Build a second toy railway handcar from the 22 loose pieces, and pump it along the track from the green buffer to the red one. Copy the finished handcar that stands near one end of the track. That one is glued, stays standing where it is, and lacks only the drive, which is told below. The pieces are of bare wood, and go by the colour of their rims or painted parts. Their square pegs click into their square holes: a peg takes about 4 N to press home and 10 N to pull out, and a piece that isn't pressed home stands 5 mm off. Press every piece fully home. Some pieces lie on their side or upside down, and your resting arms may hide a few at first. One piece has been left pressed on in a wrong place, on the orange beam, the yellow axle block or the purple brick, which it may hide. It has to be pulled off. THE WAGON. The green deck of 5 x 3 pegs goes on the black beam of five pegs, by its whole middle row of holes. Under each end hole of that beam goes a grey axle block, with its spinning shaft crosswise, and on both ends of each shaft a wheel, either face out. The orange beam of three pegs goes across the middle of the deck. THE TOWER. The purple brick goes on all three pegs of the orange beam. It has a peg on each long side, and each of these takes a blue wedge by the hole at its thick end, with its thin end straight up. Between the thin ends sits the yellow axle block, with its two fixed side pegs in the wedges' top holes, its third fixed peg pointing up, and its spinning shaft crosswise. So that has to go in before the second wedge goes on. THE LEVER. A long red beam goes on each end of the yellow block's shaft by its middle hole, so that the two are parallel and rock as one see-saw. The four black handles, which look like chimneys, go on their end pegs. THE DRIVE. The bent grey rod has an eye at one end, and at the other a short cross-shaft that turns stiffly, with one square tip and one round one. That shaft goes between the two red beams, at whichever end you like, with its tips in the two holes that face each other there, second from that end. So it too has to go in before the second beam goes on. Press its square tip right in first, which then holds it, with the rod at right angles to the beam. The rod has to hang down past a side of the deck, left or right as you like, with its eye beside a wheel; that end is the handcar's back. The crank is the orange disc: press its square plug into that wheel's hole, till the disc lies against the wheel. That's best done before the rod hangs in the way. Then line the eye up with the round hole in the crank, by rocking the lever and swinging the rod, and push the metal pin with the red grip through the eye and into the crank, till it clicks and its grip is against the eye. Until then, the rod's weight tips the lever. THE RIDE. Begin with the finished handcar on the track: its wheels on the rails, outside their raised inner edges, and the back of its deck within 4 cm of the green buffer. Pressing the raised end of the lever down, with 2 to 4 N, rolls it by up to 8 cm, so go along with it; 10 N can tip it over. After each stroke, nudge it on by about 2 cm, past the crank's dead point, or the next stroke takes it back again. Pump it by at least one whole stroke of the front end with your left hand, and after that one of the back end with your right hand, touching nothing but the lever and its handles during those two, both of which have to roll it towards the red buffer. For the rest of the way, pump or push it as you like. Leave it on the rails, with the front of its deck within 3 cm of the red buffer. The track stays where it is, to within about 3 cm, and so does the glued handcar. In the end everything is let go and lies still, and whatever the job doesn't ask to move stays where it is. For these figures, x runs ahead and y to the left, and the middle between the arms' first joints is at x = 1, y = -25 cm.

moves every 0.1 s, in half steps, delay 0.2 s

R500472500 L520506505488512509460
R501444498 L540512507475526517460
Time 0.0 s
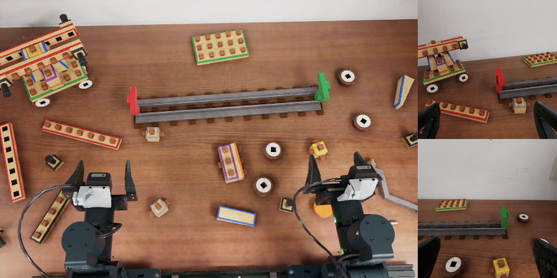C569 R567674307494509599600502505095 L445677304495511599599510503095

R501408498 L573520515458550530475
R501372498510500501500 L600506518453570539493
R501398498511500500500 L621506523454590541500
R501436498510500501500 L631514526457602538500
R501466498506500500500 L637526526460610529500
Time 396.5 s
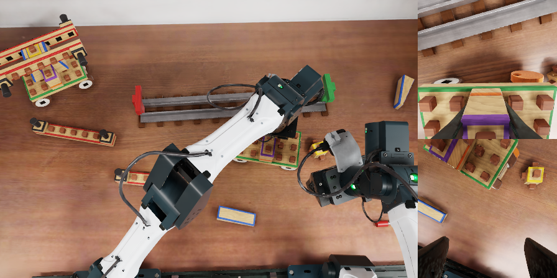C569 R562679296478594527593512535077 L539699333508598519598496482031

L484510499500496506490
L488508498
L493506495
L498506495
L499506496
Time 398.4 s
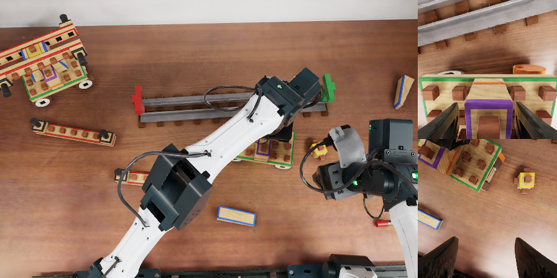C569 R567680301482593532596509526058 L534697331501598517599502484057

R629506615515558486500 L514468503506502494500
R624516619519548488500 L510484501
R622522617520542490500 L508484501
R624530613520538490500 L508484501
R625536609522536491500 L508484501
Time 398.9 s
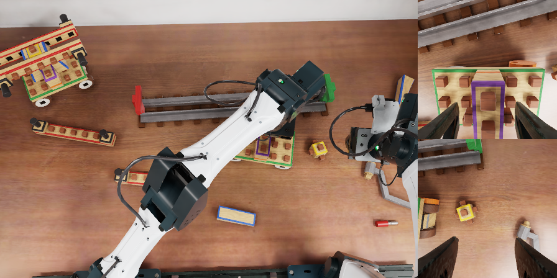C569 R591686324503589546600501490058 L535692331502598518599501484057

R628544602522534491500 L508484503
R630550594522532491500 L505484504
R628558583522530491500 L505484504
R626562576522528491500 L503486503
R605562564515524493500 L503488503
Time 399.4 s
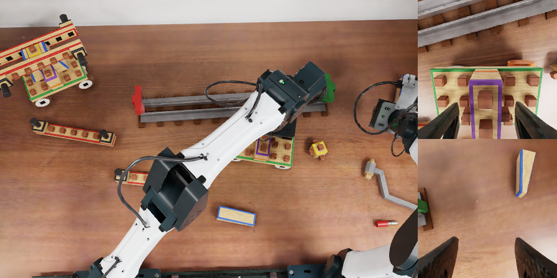C569 R616697346520577561595498470058 L536692331502598519599501483057

R588562556510520495500 L501490503
R561548549505512498500 L501490503
R546538544503508499500 L500492500
R534518531503506499500 L500492500
R526504522503506499500 L500494500
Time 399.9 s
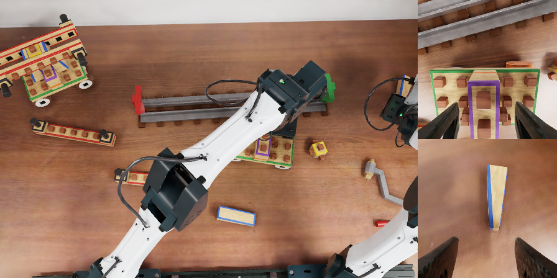C569 R629711356528572564592498462058 L536691331503598519599500483057

R523496514503506499500 L498494499
R521496514503506499500 L498494499
R521498512503506499500 L498494499
R519498511503506499500
R517500506
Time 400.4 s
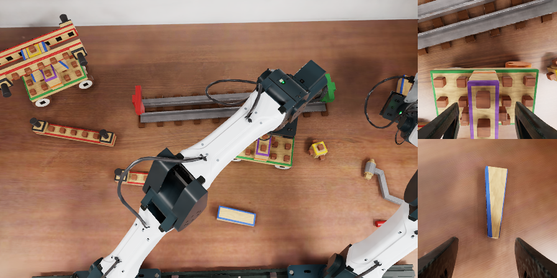C569 R630711358528571564592498461058 L536691331504598520599500483057

R512502502
R508500503 L498504499
R504500501 L498504499
L498504499
L498504499
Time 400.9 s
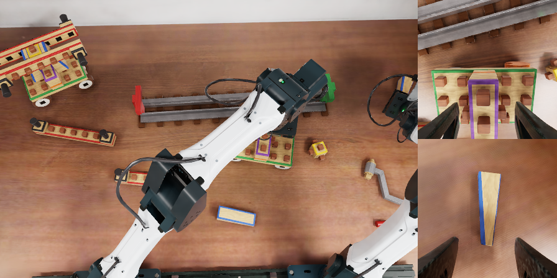C569 R632711359530571564591498459058 L536690331504598520599499483057

L498504499
L498504499
L498504499
L498504499
hold
hold
hold
L498504499
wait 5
R504510508
R507520515
R507518515
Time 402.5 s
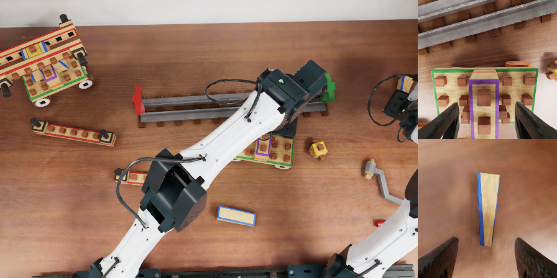C569 R633711359530571564591498459058 L536691331504598520599500483057

R507514515
R508508520
R509506522
R505508515
R504506514
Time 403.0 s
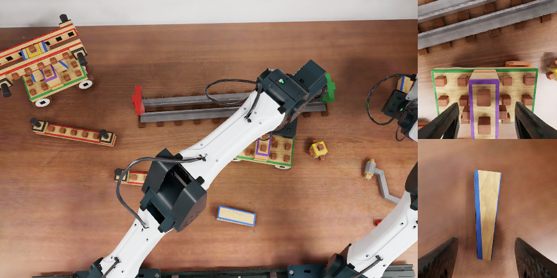C569 R634716362530571564591498459058 L536691331504598520599500483057

R505506515
R505504517
R504504514
R504504514
R502500511
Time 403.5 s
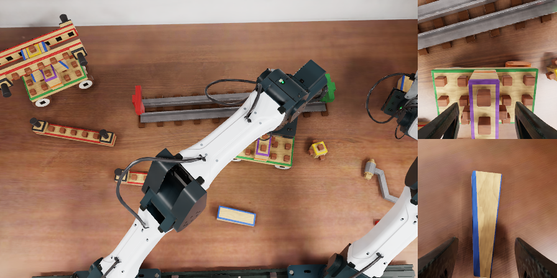C569 R635718364530571564591498459058 L536691331504598520599500483057

R501498509
R500496506
R500496506
R498496506
R498498506
R499498504
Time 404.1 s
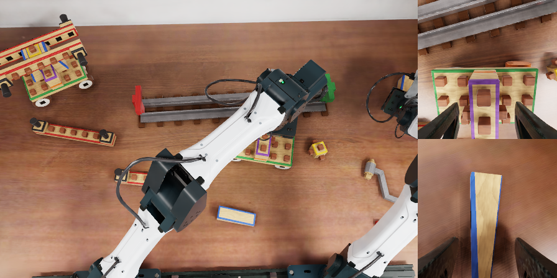C569 R636719365530571564591498459058 L536691331504598520599500483057

R497498503
hold
hold
R500500500500502500460
R500500500500502500460
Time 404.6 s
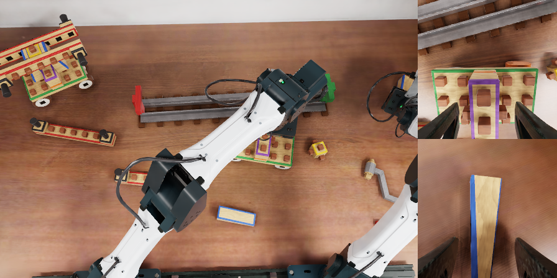C569 R636718365530571564591498459058 L536691331504598520599500483057

R500500500500502500463
R500500500500500500480
R500500500500500500482
R500500500500500500482
R500500500500500500482
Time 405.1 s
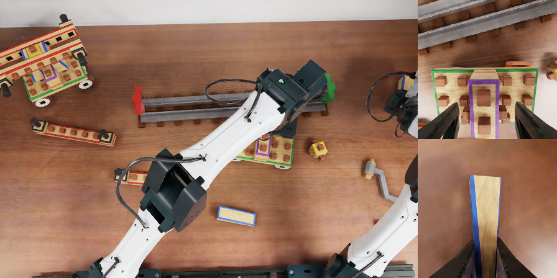C569 R636718365531571564591498458019 L536691331504598520599500483057

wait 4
R500472500 L484482499493492491492
R498444499 L467464497486484485492
R475402506505496504490 L446428490477472469500
R454362511511492506490 L424396488471460456500
R411344530524484510490 L410378477466452446500
R379340545535478516490 L411376465463452441500
R346364535535472527490 L422396445460454437500
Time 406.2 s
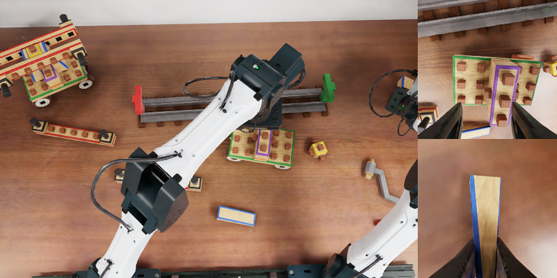C569 R632709364527574561591501459019 L523678330516598511599484500050

R328396514528468535490 L431414436458456437500
R321424491522466541490 L472464446463466447500
R318434481516466544490 L507502460471474456500
R318434468516464544490 L531534473476486471500
R319432460516464544490 L536544476478492484500
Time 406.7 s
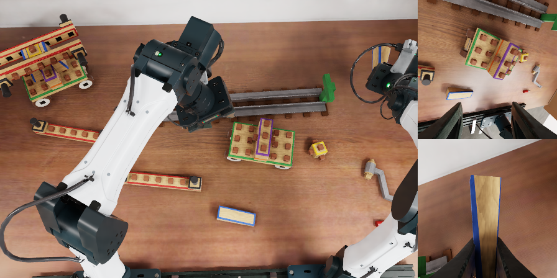C569 R602689370503564577595523478019 L508663323545589505584455530050

R322436446514462545490 L526522486485494488500
R323440436510460546490 L519506488488496492500
R326450422507458547490 L514498490490498492500
R329454413504456548490 L512498491492498493500
R335466396498454548490 L511498493494498494500
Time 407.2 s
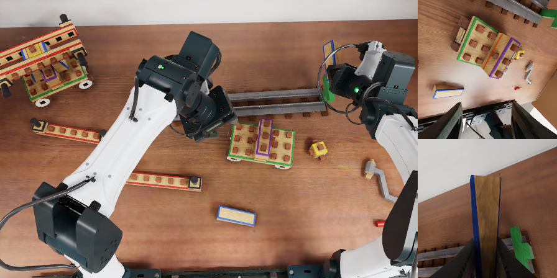C569 R569679363470554579588548501019 L510669321549587501581454535050

R340474387496454547490 L511498493494498494500
R349486373492452546490 L508498494493498495500
R356498365489450545490 L506498496
R373510359486450542490 L505500498
R386514354484450539490
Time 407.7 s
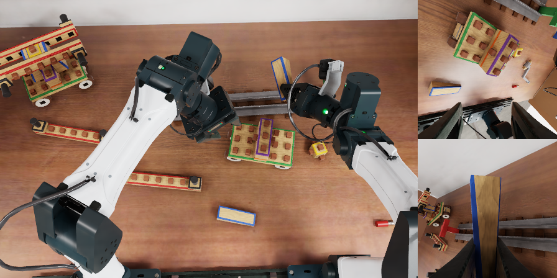C569 R539676345437541566568569523019 L511668321552586499580452537050

R408510362482454532490
R425504370484458528490
R446494394488466521490
R458492409490472518490
R476494436494480511490
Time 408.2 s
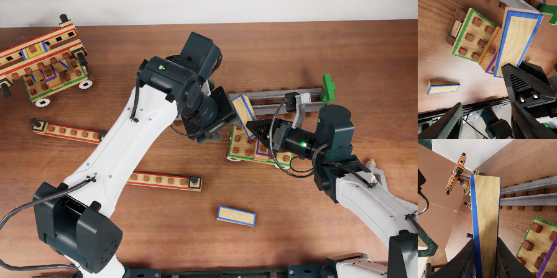C569 R522679324416531544547583530019 L512668320552585499579452538050

R486496455497486508490 L499502504
R493496466498490506490 L501500504
R494498468499492504490 L501500504
R494498468501492503490 L501500504
R495498471501492503490 L501502504
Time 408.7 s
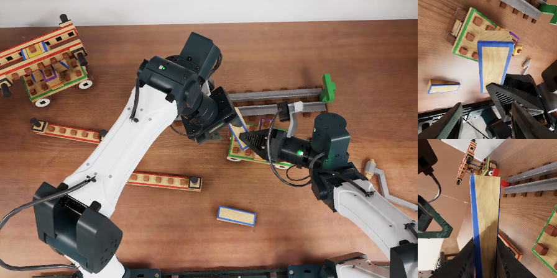C569 R519678320413529539542586530019 L512668320552586498580453538050

R495498477501492503490
R496500486
R498500493
R499500497
hold
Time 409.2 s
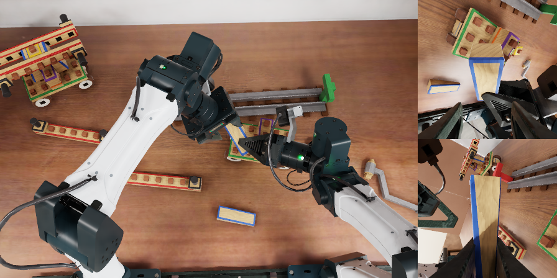C569 R519678316411528536540587531019 L512669320552586498580453538050

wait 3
L506512502504500501500
L511524504505498504500
L510526497
L505538487495498507500
L502540488494496506500
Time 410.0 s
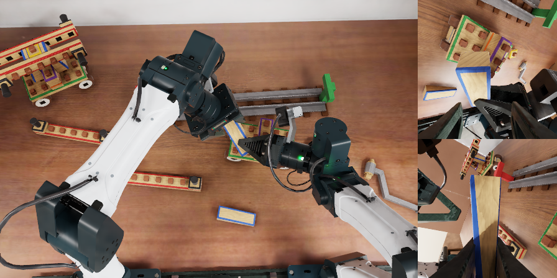C569 R519678316411528536539586532019 L514669322553585502579450535050

L504542489494496506500
L502538488494496506500
L501536485494498506500
L500538487492498506500
L500538487492498506500
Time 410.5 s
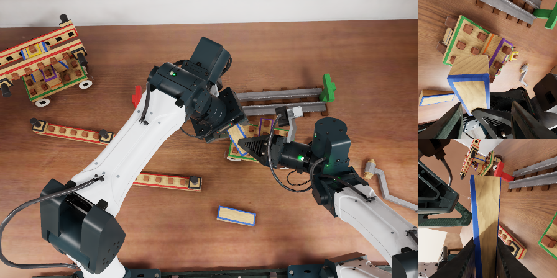C569 R519678316411528536539586532019 L516672322552585503579450535050

L500538487492498506500
L503538486492498506500
L501536485492498506500
R499496497 L499534485492498506500
R497494497 L497534484490500505500
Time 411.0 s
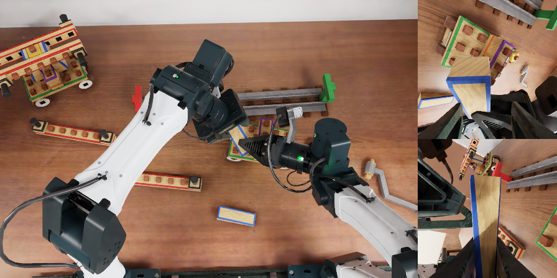C569 R519679317412529537541586531019 L517673323552585504579450535050

R497494497 L498534482490500505500
R497494497 L498534482492500506500
R497494497 L498532482492500506500
R496490499 L497528484492500506500
R497486501506498502490 L498520489492500504500
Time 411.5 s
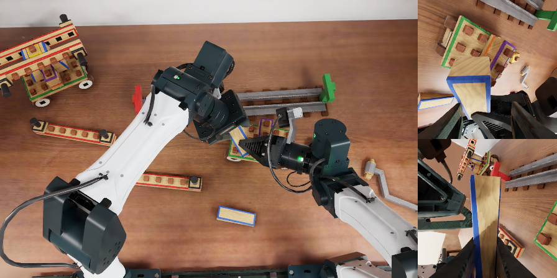C569 R519680316412530537541586529019 L517675322552586504579451536050

R496486501506498502490 L497520490494500504500
R497486501506498502490 L497520490494500504500
R497486501 L497518490494500504500
R496486501 L497518490494500504500
R497486501 L489506490494500504500
R497488501 L482492490494500504500
R497488501 L475480491
R499490504 L472466496
R506520506491506495490 L478446509508500496500
R509528510489510494490 L475434517510500495500
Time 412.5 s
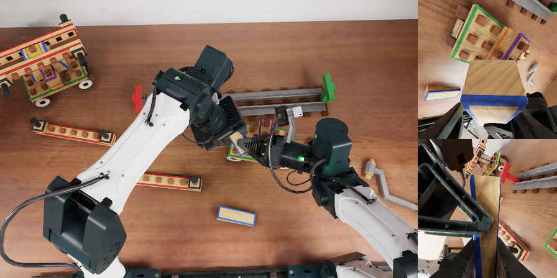C569 R517674315409524533536585537019 L514676318548588497581457539050

R511524512491510495490 L481440519511500493500
R511522512493510495490 L489448519513502492500
R509520510493508495490 L495458515513502492500
R506518506495506496490 L496460511511502493500
R503512503 L496460511511502493500
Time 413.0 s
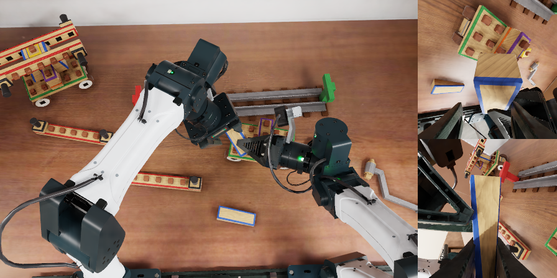C569 R518676316410526535538586534019 L512673319547588497582458539050

R502508501 L496460511511502493500
R501506498 L498466512511500493500
R501504498 L499476504506500494500
R501504496 L500480500504500495500
R501502496 L500482500
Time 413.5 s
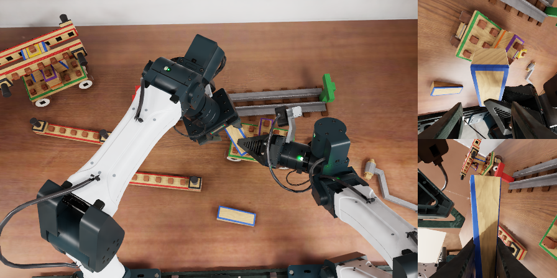C569 R518677316411528536540586532019 L512670320548587499581455538050

L500488500
L500494500
hold
hold
hold
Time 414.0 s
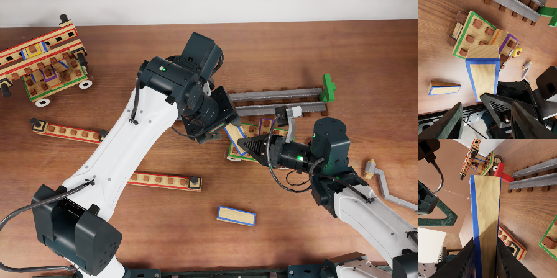C569 R518678316411528536540586532019 L512667320550586501580453537050

hold
hold
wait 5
R499498502 L494492500501502498500
L487484500
L487480500503502497500
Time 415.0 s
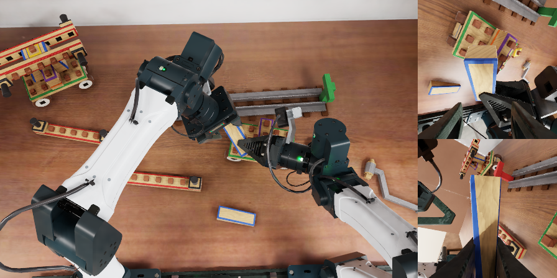C569 R518678316411528536540586532019 L511667320550586500580453537050

L497490501505504498500
L505500498505504498500
L510506497
L510512495
L510520491
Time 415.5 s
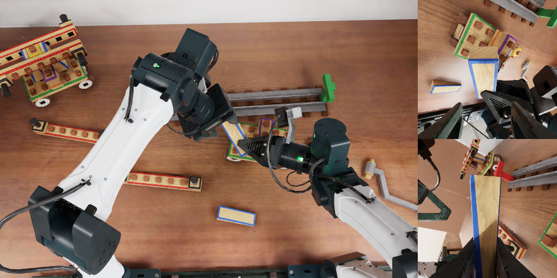C569 R518678316411528536540586532019 L510665322551586502579451536050

L508524488
L506522487
L505518487
L503518484
L503516484
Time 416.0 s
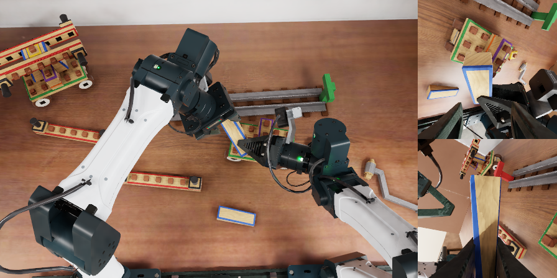C569 R518678316411528536540586532019 L511666323552585504579450536050

L505516485
L505514487
L504512489
L500506494
hold
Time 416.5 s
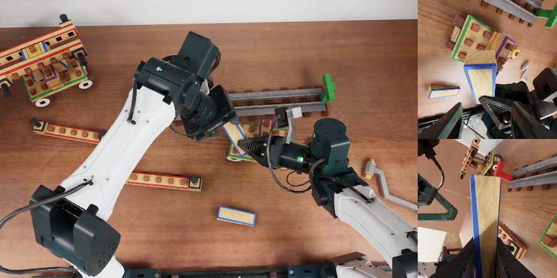C569 R518678316411528536540586532019 L511668321552586502580451535050

hold
hold
hold
hold
hold
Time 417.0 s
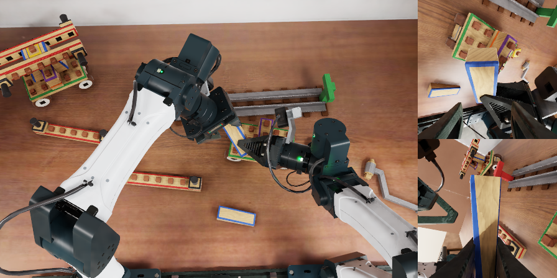C569 R518678316411528536540586532019 L511668321552586502580451536050

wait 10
L506512500
L511524500499498502500
L513530498
L511528498
L508524501
L504520501
L504520501
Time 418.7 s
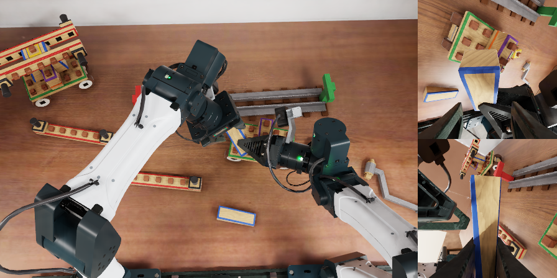C569 R518678316411528536540586532019 L514672320552585502579451535050

L506522502
L506524502
L506524502
L504526501
L502524501
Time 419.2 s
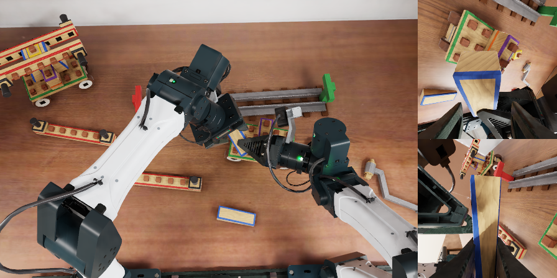C569 R518678316411528536540586532019 L516674320552585503579450535050

L499520502
L499516504
L499516504
L499516504
L499516504
L501514504
L501514504
L501510503
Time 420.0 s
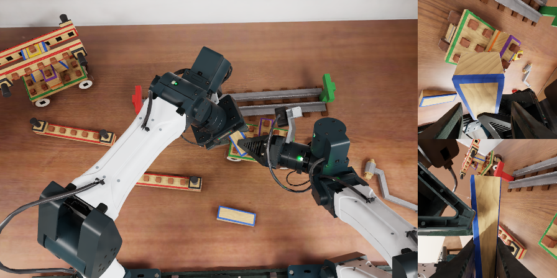C569 R518678316411528536540586532019 L516675320552585503579451536050

hold
hold
hold
L500498500501500498460
L499498502501500498460
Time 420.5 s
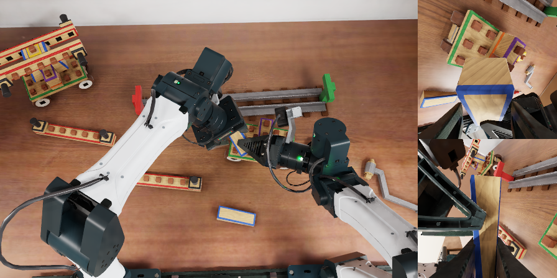C569 R518678316411528536540586532019 L516677320551586502580452537050

L500498500500500500470
L500498500500500500470
L500498500500500500470
hold
hold
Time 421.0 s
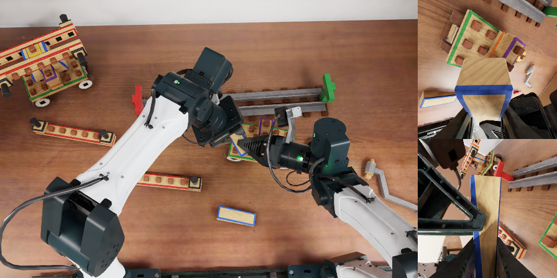C569 R518678316411528536540586532019 L516677320551586502580452537031

hold
hold
R500500500500500500531
R500500500500500500531
R500500500500500500522
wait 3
R527494490
R552488480
R579476485501504490500
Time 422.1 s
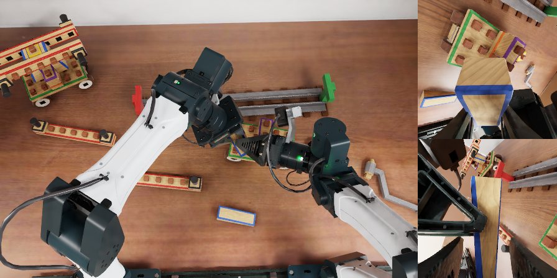C569 R519678316411529536540586531048 L516677320551586502580452537031

R588464490508506482500
R582484545510512453500
R572508593512514424500
R585546604505508400500
R610580587493506385500
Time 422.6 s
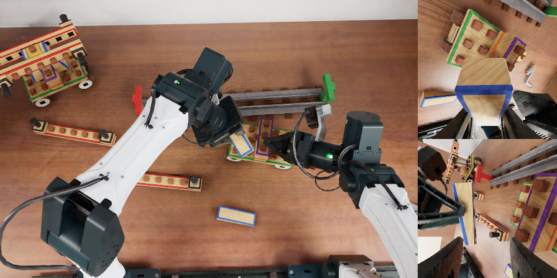C569 R536676320422548540558580516048 L516677320551586502580452537031

R630582545484490382500
R643572520475476383500
R645552497470462392500
R648540484465454401500
R623552481470458422500
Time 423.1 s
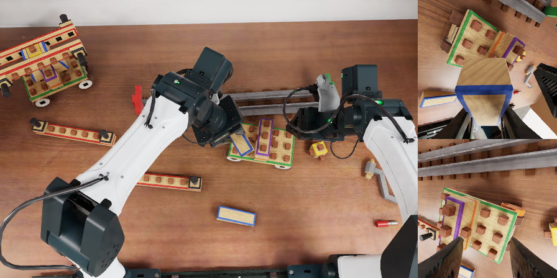C569 R556688328468593520595530512048 L516677320551586502580452537031

R594568486476462441500
R558572484483474462500
R535568485489484477500
R520548479489492488500
R512538470486496493500
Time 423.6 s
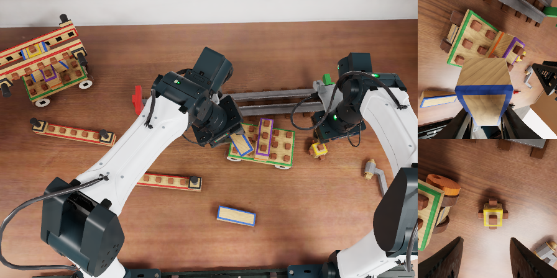C569 R571698329498600506596500529048 L516677321551586502580452537031

R509528474487498494500
R507524473489500494500
R507522473489500496500
R505522472489500496500
R503518480492500497500
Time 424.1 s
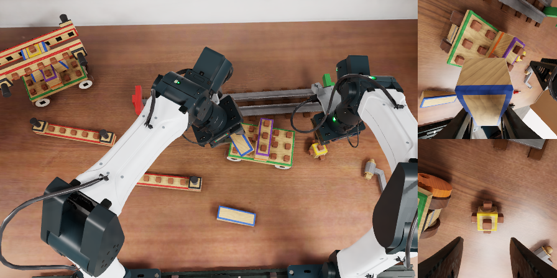C569 R572700328500600504595499531048 L516677321551586502580452537031

R503512486494500498500
R501506492
hold
hold
hold
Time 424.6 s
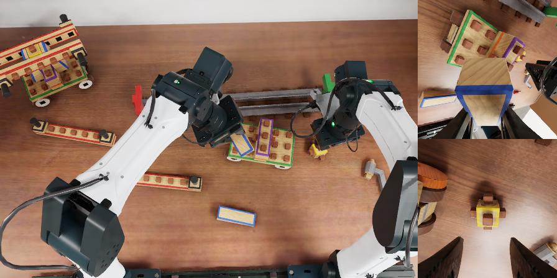C569 R573702325501600501595499531048 L516677321551586502580452537031

hold
R500514500
R502528501
R501526503
R502526501
R502524505
R503524503
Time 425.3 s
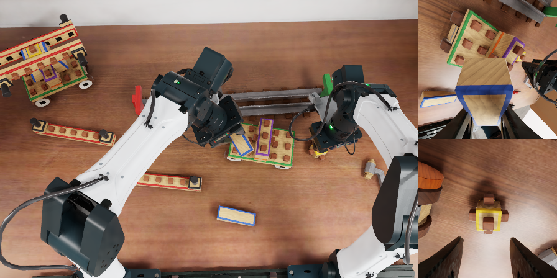C569 R573706325501600500595499531048 L516677321551586502580452537031

R504518501
R501514503
R501514504
R501516504
R501516503
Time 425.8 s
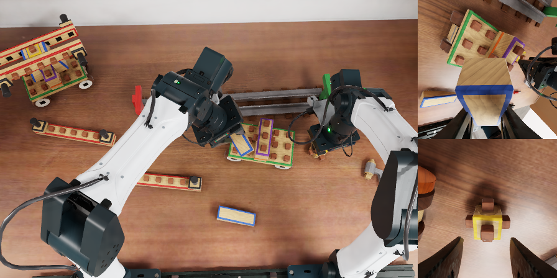C569 R573710325501600500595499531048 L516677321551586502580452537031

R501514503
R501508503
R501504503
R501502504
R501502504
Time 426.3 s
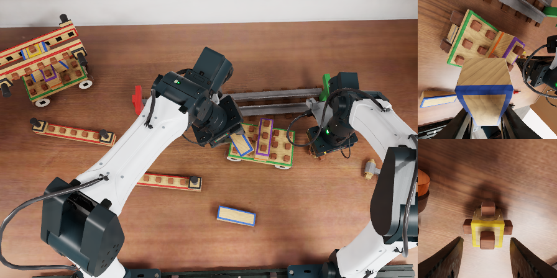C569 R573713325501600500595499531048 L516677321551586502580452537031

hold
hold
hold
R500500500500500500460
R500500500500500500460
